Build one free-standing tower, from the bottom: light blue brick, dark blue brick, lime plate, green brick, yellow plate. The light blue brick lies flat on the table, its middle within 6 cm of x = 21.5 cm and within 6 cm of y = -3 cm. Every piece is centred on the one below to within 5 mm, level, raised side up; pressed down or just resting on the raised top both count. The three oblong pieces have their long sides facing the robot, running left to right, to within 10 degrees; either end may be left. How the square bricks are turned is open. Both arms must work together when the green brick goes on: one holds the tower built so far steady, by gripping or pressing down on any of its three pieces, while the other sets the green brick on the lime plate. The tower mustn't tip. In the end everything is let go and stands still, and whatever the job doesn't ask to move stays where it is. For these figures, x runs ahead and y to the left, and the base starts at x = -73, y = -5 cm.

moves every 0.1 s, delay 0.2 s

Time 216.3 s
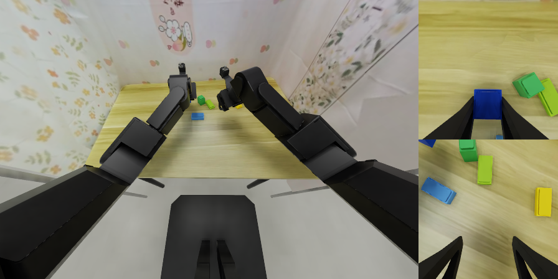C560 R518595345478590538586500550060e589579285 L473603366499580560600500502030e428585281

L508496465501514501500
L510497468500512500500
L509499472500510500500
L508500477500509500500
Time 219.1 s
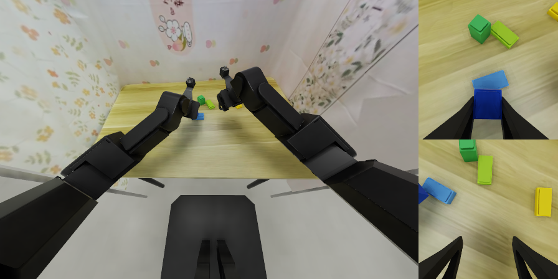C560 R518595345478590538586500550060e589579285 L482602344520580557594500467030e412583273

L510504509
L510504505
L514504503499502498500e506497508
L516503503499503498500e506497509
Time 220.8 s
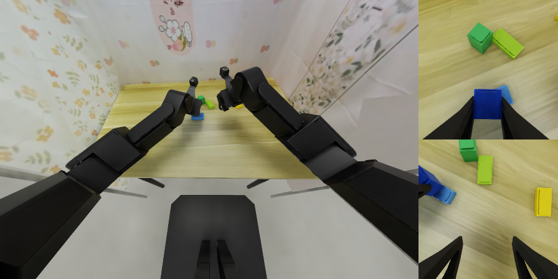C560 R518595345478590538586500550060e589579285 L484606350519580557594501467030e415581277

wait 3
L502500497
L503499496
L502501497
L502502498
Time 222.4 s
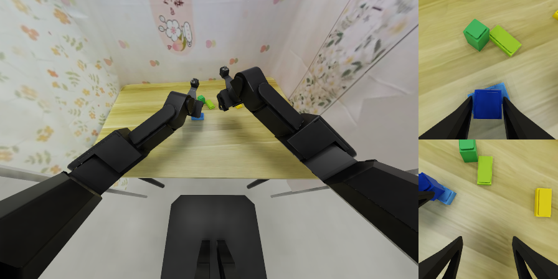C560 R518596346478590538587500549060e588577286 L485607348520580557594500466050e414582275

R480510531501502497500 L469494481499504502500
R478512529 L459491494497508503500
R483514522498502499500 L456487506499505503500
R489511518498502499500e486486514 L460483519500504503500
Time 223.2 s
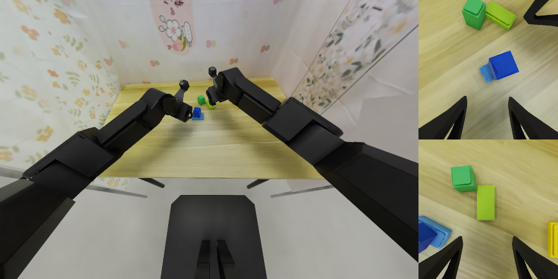C560 R507603365480590539589500546060e578569298 L472601346531584544584498446051e400571273

R496504504 L458486537499503504500
R496501503e498491506 L459487535499502504500
R496499502e499490506 L462488531499502504500
R500496504 L466491525499501503500
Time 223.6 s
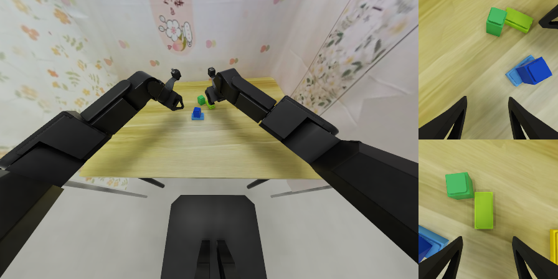C560 R505606366479590537589502546060e576568299 L463598357533587538577499436051e397563278

R501497503 L471492520499500503500
R500498502 L475495515499500503500e495481506
R500498502 L478495514
R501498502 L478494513500499503500
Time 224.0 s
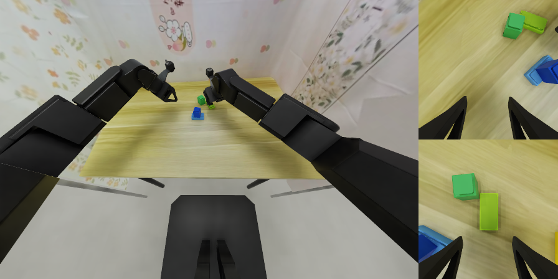C560 R505605366479590538588501547060e576566300 L457596363534588534573499432051e397557281

R500499502e502491505 L479494511500499502500
Re501491505 L482493511500499501500
R503499502 L484493509500499501500
R505501501 L486496510500499502500
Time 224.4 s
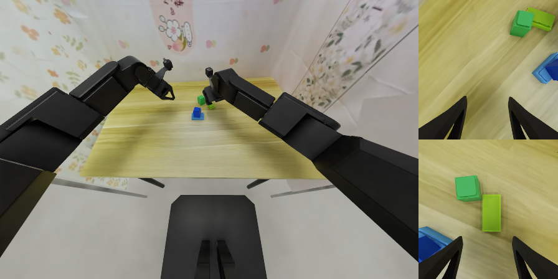C560 R503605366478590538588501547060e576565301 L454596366533589533571499430051e397554283

R503502500 L489498509
R501502499 L490497508
R499501498 L493495506
R499501498 L496493505
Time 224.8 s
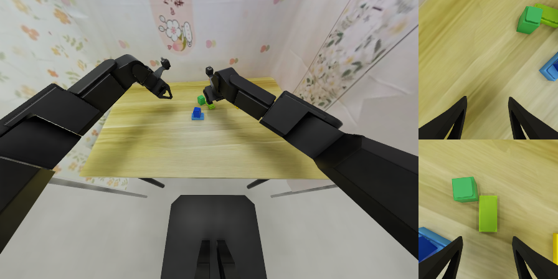C560 R505604367479590539588500547060e576564301 L450597368532589532572499430051e397553284

L496493505
L496493504
L496493504
L497495503
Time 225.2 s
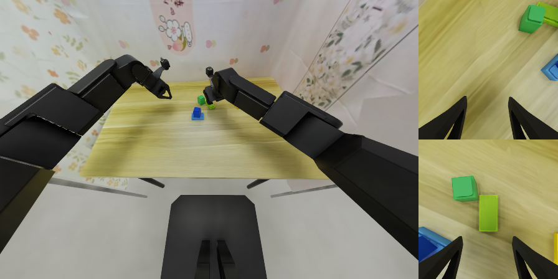C560 R505605367479590538589501546060e576564301 L450596368532589532572500430051e397553284

L497498502
L497499501
L497499501
hold
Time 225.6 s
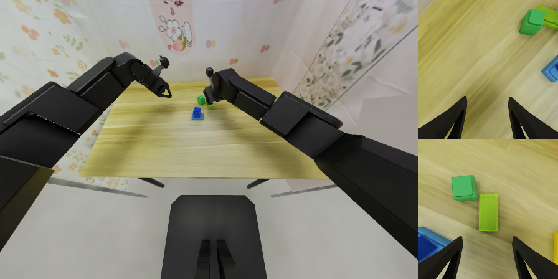C560 R505605367479590538589501546060e576564301 L450595369531589533572500431051e397552285

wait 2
L501501499501502499519
L503501498502504498519
L505504495503506496510
L506507492504508495500
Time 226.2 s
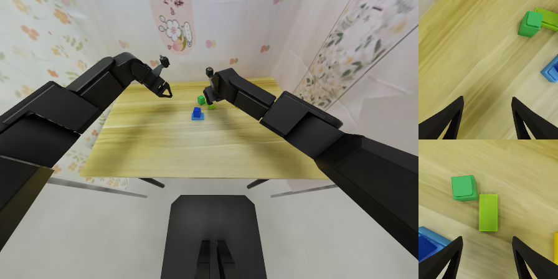C560 R505605367479590538589501546060e576564301 L451595369534588534569501428069e397552284

L506511488505509493500
L505516484505511492500
L505519482504512491500
L506515486504512490500
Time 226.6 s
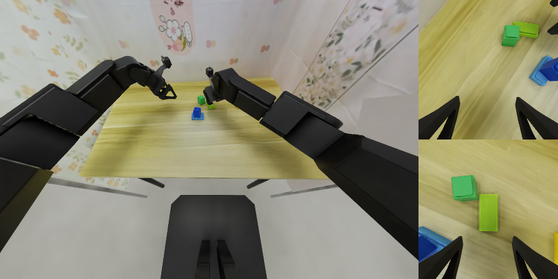C560 R505605367479590538589501546060e576564301 L458596366550580535556501417069e396553283

L505515487504511490500
L505515488504511490500
L508516486502511489500
L510516488501511488500
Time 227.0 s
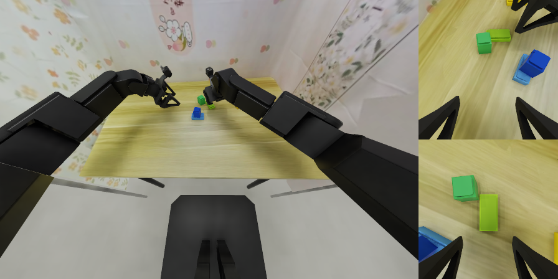C560 R505605367479590538589501547060e576564301 L463599360568567529538502407069e396556282

L516516488501512488500
L521515488501512487500
L521514488500512488500
L519514488499510488500
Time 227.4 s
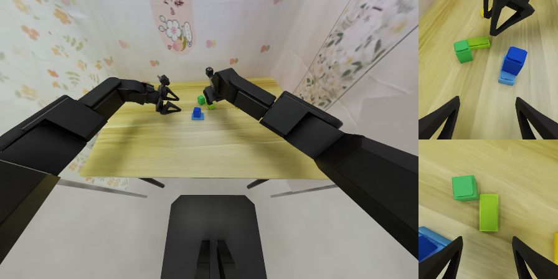C560 R505605367479590538589501547060e576564301 L467602356582554518519503402069e399558283

L518512492499508490500
L516507494499507491500
L512507496499505495500
L512503499499503497500
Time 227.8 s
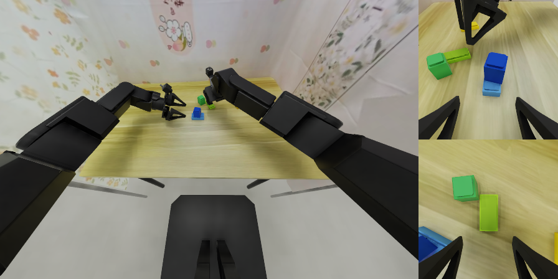C560 R505605367479590538589501547060e576564301 L473607351591541506506501400069e405560287

L512502499e506494508
L512505497500502499500e505494508
L509506496500503500500
L506503498
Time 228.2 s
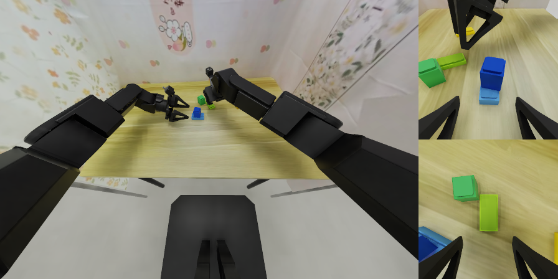C560 R505605367479590538589501547060e576564301 L477608351593538503503500400069e407560289

L508503499
L511503499
L511503499
L508502498e505499504
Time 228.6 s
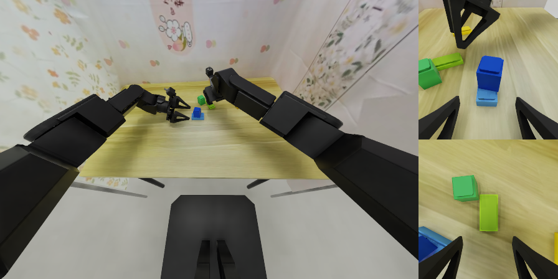C560 R505605367479590538589501547060e576564301 L477609351592538502502500400069e408559290

L505502498
L502501499
hold
hold
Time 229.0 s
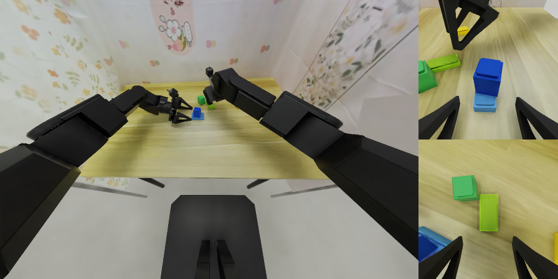C560 R505605367479590538589501547060e576564301 L479610350593538501502500400069e409559291

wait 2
L505502500500501499500
L508503499
L515506499
L519507498
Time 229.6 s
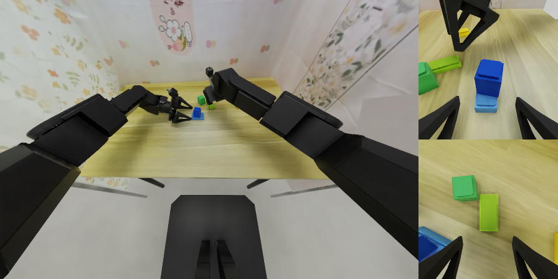C560 R505605367479590538589501547060e576564301 L479610351593537502501500400069e409559291

L517507496
L513507496
L510508496
L511509495
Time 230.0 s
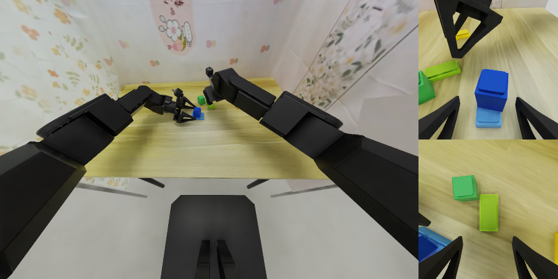C560 R505605367479590538589501547060e576564301 L484610352593537502501502400069e412560292

L511508494
L510509494e505502502
L509509494e505502502
L507510493
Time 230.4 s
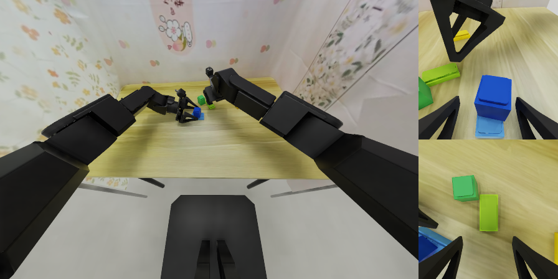C560 R505605367479590538589501547060e576564301 L488611352593536502502502400069e413560293

L506505497
L507504496
L506505496499501500495
L505503496499501500495
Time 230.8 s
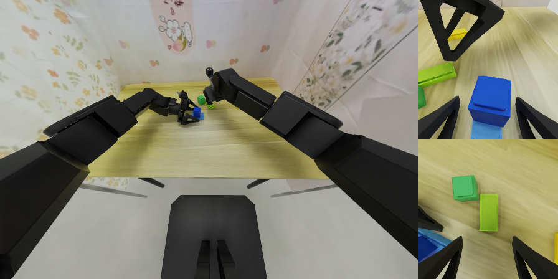C560 R505605367479590538589501547060e576564301 L489613351593537501501501400069e414560293

L504504496499501500490
L503504496499501500492
L504504496499501500495
L504504497
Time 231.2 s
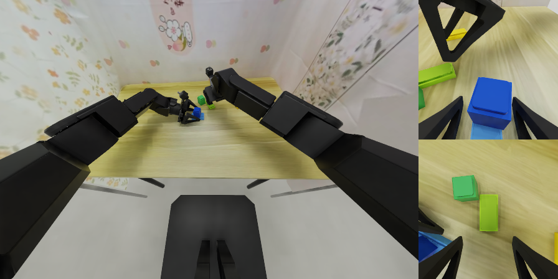C560 R505605367479590538589501547060e576564301 L489613351593537501501501400056e414561294

L503503497
L501502498
L500501499500500500495
L500501499500500500495
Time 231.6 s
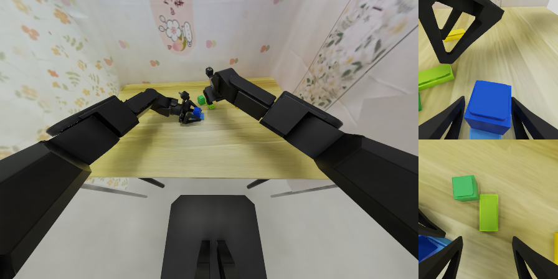C560 R505605367479590538589501547060e576564301 L490613351593537501500501400056e415561294

L499501499500500500491
L500501499500500500493
hold
hold
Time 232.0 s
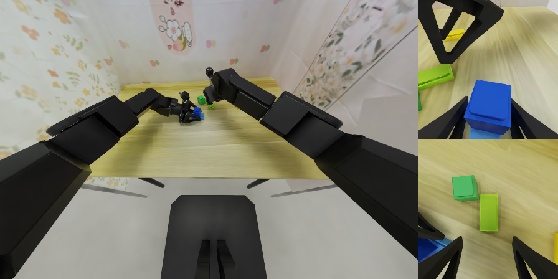C560 R505605367479590538589501547060e576564301 L490613351593537501500501400044e415561294

hold
hold
L499501500500500500495
L499500500500500500495
hold
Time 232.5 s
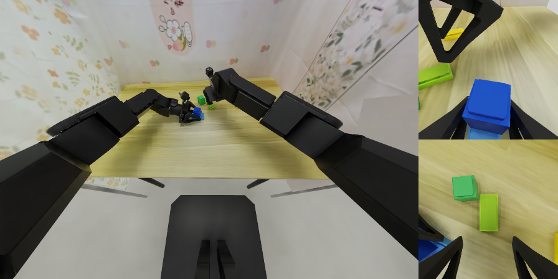C560 R505605367479590538589501547060e576564301 L490613350593537500500501400042e415561294

hold
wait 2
L499500500500500500495
L499500500500500500495
hold
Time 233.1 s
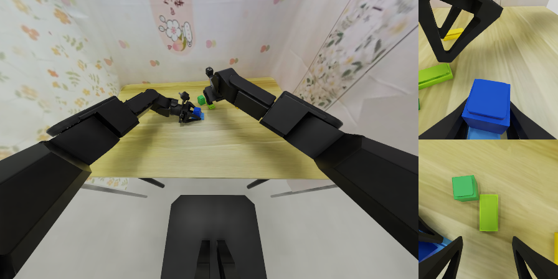C560 R505605367479590538589501547060e576564301 L490614350593537500500501400037e415561294

hold
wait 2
L500500500500500500495
L500499500500500500495
L500499501
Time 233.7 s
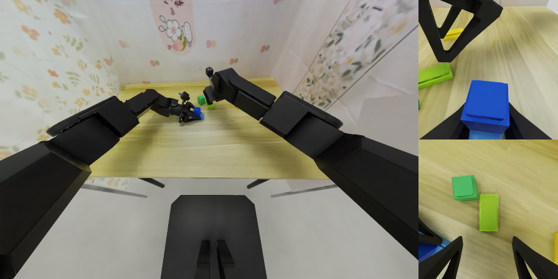C560 R505605367479590538589501547060e576564301 L490614350593537500500501400032e415561294

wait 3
L500499500500500500495
L500499500500500500495
L500500501500500500495
L500500501500500500505
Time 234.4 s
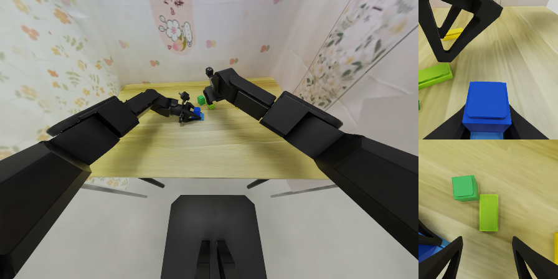C560 R505605367479590538589501547060e576564301 L490614350593537500500501400030e415561294

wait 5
L500501500500500500532
R499500500 L500501500500500500532
L500500500500500500521
hold
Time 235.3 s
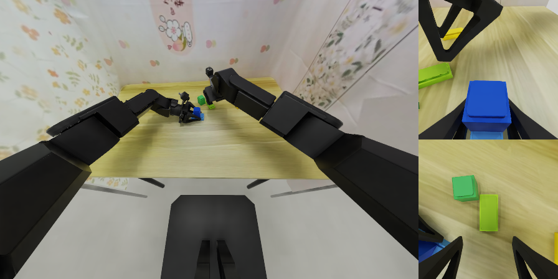C560 R505605367479590538589501547060e576564301 L490614350593537500500500400058e415561294

L496498500
L491497500
L479496501500499501500
L466493503500498502500
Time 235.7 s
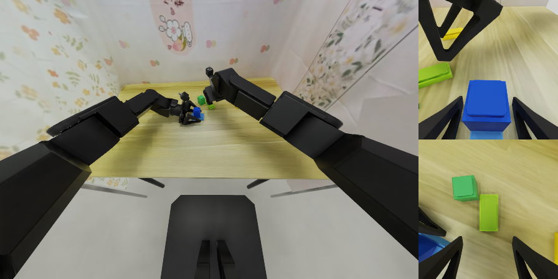C560 R505605367479590538589501546060e576564302 L490614350593537500500500400061e414560293

Re501493503 L456489509501493507500
Re501492504 L456485513501490511500
R502499501 L472482509502493505500
R504501501 L479485509501492507500
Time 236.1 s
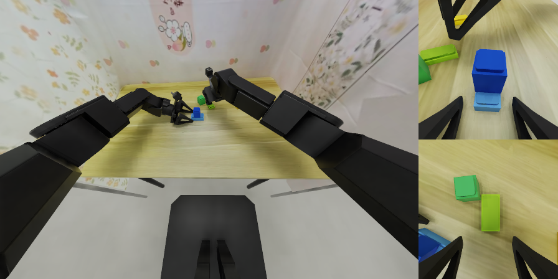C560 R503606364479590538588501547060e575565300 L475614349588546506507498400061e407560288

R502502500 L479485512500489511500
L476482511500488512500
L475485509498488512500
L480486508498489512500
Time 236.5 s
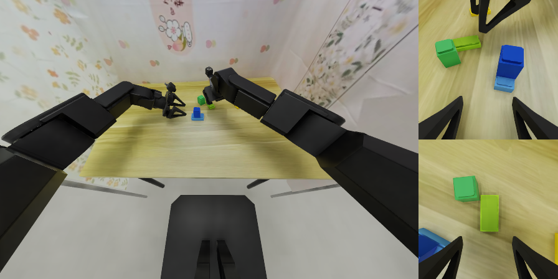C560 R504605367479590538588501547060e576563302 L468607357579559518523499403061e401555286

L484484510498489512500
L485482510497490512500
Re501494503 L485480511497489511500
R498503504e497494504 L485481512497489511500
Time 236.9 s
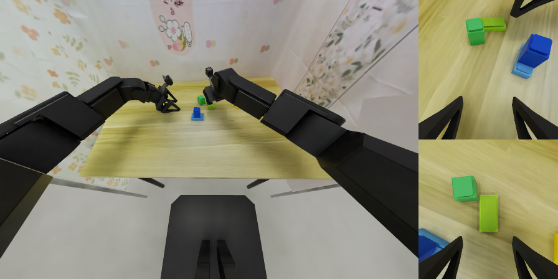C560 R504606365479590538589500546060e576564300 L460606359562574526541498409061e396554282

R498504510 L485483510495490511500
R495511514 L487484510496491509500
R495517514 L492485509498493506500
R491516510 L496489505498495505500
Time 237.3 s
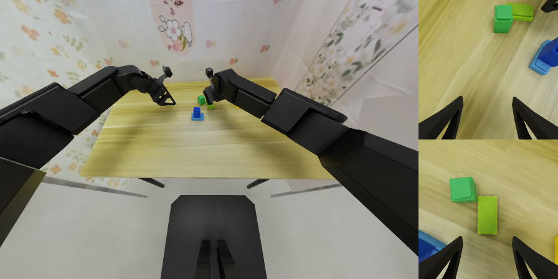C560 R505609367480590539589500547060e575563301 L453601364544585529556499417061e395550283

R493511506 L499492503498498503500
R496511504 L500491503499499501500
R496510504 L498492504499498502500
R495511502 L500493504499498502500
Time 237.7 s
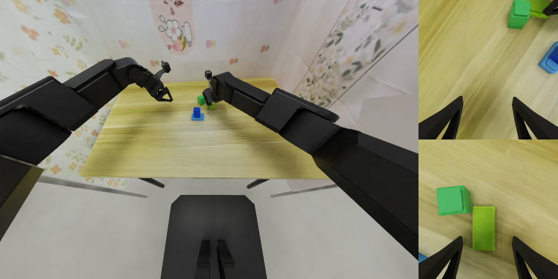C560 R503613371480590539589499546060e571563302 L450599365538588529561500421061e395548284

R494510501 L501493504499498501500
R494511500 L503493504499498501500
R494511499498501500495 L503494504
R495512499498501500495 L504494503500499501500
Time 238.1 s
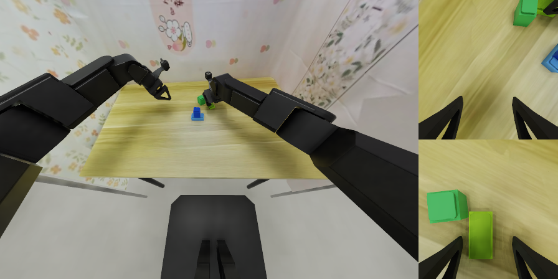C560 R503615372480590540589499546060e570563302 L448598366533590528564500423061e395547285

R495509498498500500490 L504495503
R496507497498500500492 L506495502
R496505497499500501495 L506495502
R496505497 L506495501
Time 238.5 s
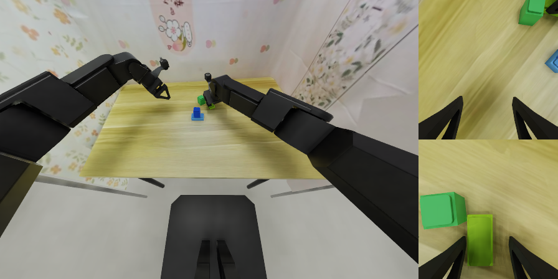C560 R502617373481590540589499546047e569563302 L447598366532591528566500425061e395546285

R496505497 L506495501
R496504498 L505496501
R497503498 L504498500
R497503498 L502499500
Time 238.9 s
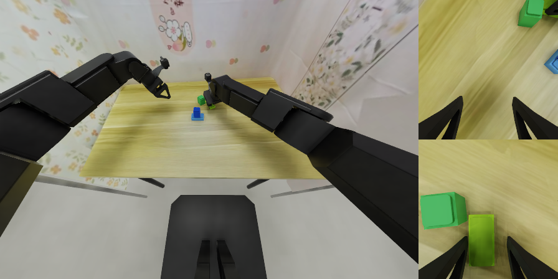C560 R502617373481590539589499545047e568563302 L448597367532590528565501424061e396546285

R498502498
R499502498
R499502499
R500502499
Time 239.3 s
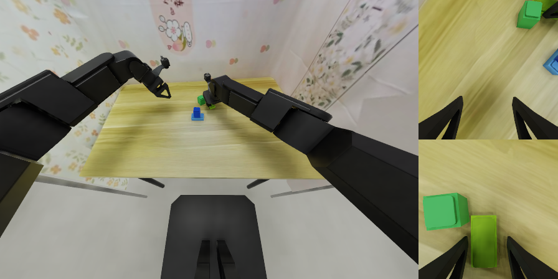C560 R501617373480590539589500546047e568563302 L448597367532590528565501424061e396546286

R500502499
R500502499
hold
hold
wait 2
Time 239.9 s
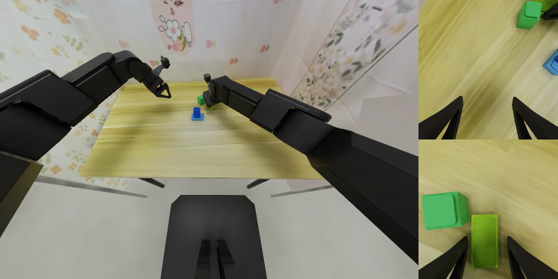C560 R501618372480590539589500546047e568563302 L449597367532590528565501424061e396546286

R500500500500500500495
R500500500500500500495
R500500500500500500490
R500500500500500500490
R500500500500500500490
R500500500500500500490
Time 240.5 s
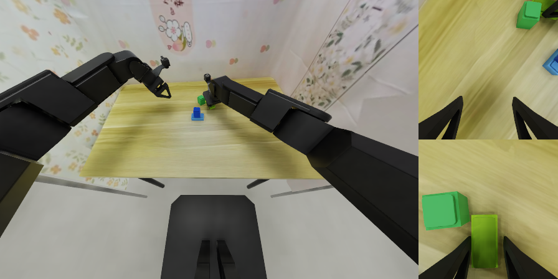C560 R501618372480590539589500546033e568563302 L449597367532590528565501424061e396546286

R500500500500500500490
R500500500500500500490
R500500500500500500495
R500500500500500500495
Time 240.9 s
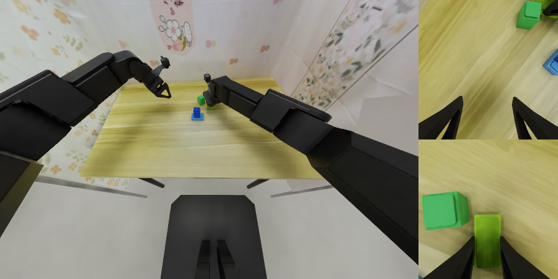C560 R501618372480590539589500546029e568563302 L449597367532590528565501424061e396546286

R501495500500500500495
R502490501500500500505
R504475503
R506460506
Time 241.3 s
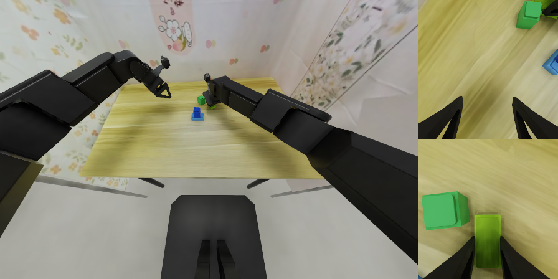C560 R501618372480590538589500546029e568563302 L449597367532590528565501424061e396546286

R505449504503492501500
R506443504504487501500
R505458498504484501500
R500474492504482501500
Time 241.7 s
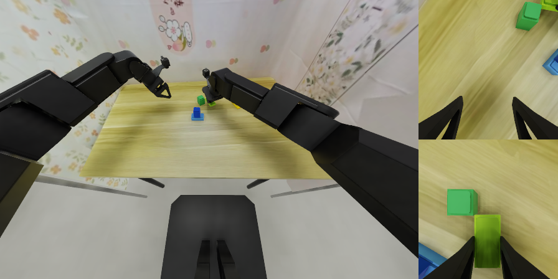C560 R502606370477591533584501554030e572560303 L449597367532590528565501424061e396546286

R500484488502481501500
R502485488502481500500
R504485491503482500500
R502484491503482500500
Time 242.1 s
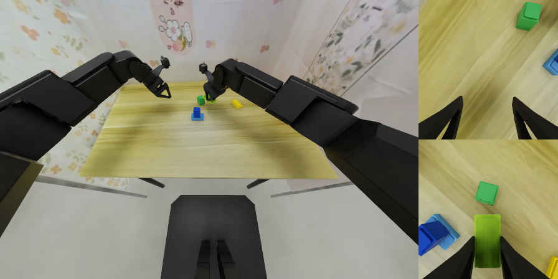C560 R500602363466591525565503576030e578556304 L449597367532590528565501424061e396546286

R502486491503482499500
R501486490503482500500
R502487491503482500500
R504489492503482500500
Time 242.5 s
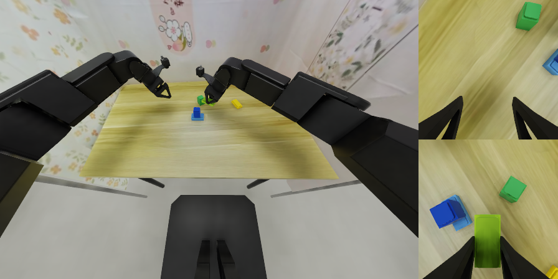C560 R498600356460590515541503591030e581553304 L449597367532590528565501424061e396546286

R503490494502484499500
R505491496502487499500
R505492502502493499500
R503492502502494499500
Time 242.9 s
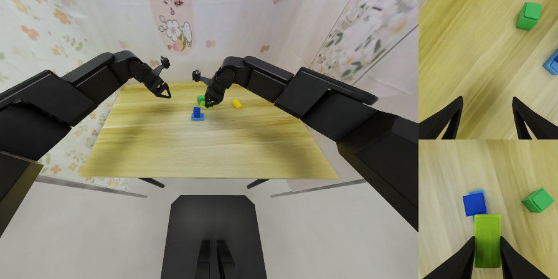C560 R497599350456590505515502599030e582550305 L449597367532590528565501424061e396546286

R501493500502492500500
R501492502502495500500e498496502
R501493504502497499500
R496493502502496500500
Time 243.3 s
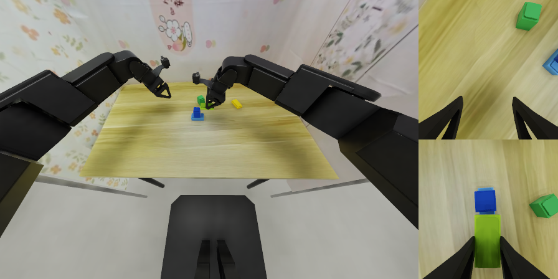C560 R498599348456590501506502600030e581549305 L449597367532590528565501424061e396546286

R494494501501496500500
R494495503
R495495506
R497494505
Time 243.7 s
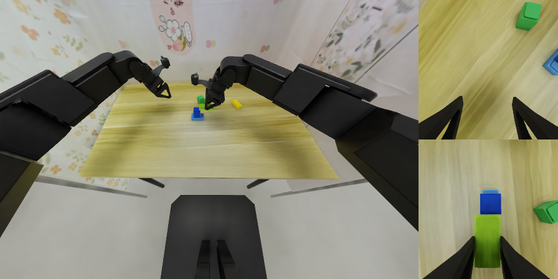C560 R496599347456590498501503600030e580549306 L449597367532590528565501424061e396546286

R500493505
R502493506
R502493506
R502493506
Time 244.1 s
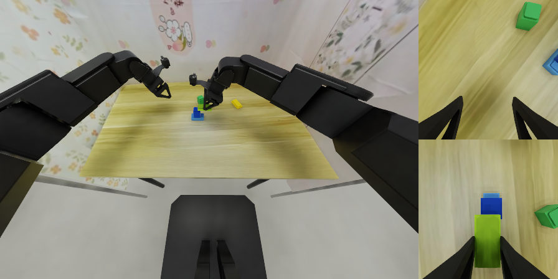C560 R495599347456590498501503600030e579549306 L449597367532590528565501424061e396546286

R502493505
R501494504
R501497503
hold
hold
